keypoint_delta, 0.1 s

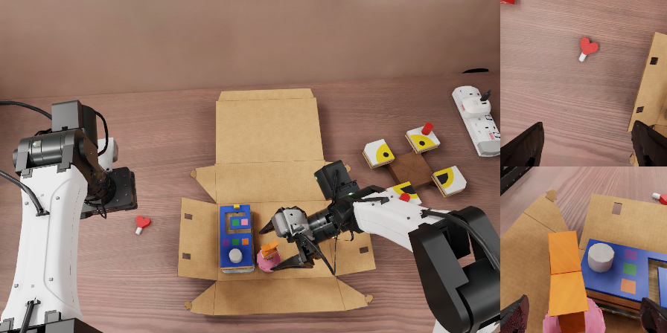R 31 814 260, -86 45 -25, -28 0 96, 71. L -256 685 306, -3 99 16, 98 0 19, 60. Camera 898, -1 87 49, 100 1 0

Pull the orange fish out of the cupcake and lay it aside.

R499495497503498494500502503 L500500500500500499500500499
